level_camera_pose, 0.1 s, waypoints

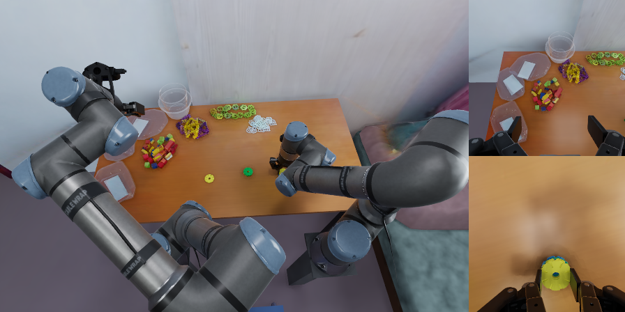R 197 1053 539, 0 100 0, 98 0 -20, 40. L -347 637 528, -4 87 49, 100 1 6, 87. Camera 1079, -2 86 51, 100 2 0
R549763385500600500598500480040 L413659382496587549600501506087

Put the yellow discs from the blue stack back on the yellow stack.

R549762385500600500596500473030
